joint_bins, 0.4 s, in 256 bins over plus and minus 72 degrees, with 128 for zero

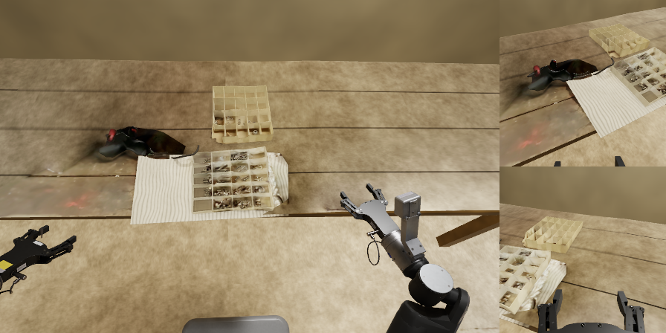R joints -5 11 33 -126 -1 47 50, 464 -316 202, 92 27 -27, 29 -96 0, 70. L joints 26 42 -56 -120 -18 58 -67, 362 424 194, 73 -31 -61, -37 -93 2, 70. Camera 157 7 858, 51 -5 -86, -3 -100 4

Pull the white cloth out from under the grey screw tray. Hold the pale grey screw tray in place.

132 120 107 124 117 136 113 183 119 126 145 122 122 142 156 191
